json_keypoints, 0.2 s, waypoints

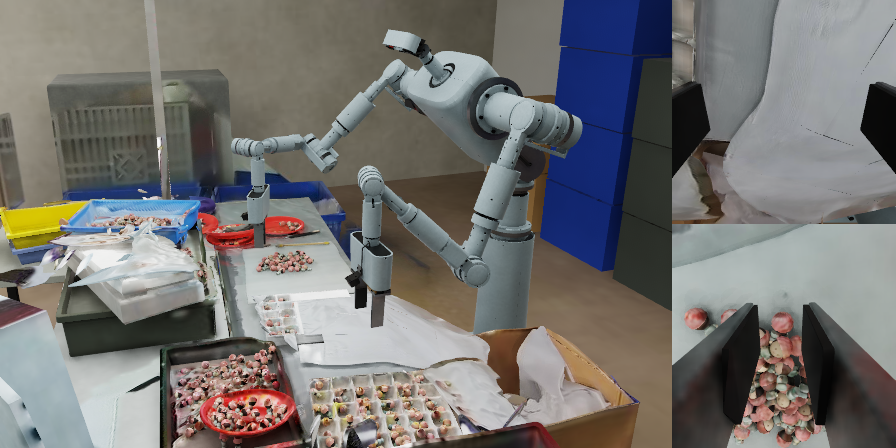R 554 -265 72, 1 0 -100, -41 -91 -1, 24. L 456 407 134, 1 -1 -100, 1 -100 1, 88. Camera 999 1680 857, -32 -88 -34, -94 34 0
{"right": {"points": [552.3, -264.9, 192.4, 562.8, -245.0, 72.5, 544.7, -284.6, 72.3]}, "left": {"points": [454.5, 408.7, 254.0, 456.3, 353.5, 134.6, 455.3, 461.3, 133.5]}}

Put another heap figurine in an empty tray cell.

{"right": {"points": [553.1, -267.6, 192.4, 563.9, -247.6, 72.6, 545.4, -286.8, 72.2]}, "left": {"points": [454.4, 408.8, 254.0, 456.4, 353.6, 134.6, 455.2, 461.2, 133.4]}}
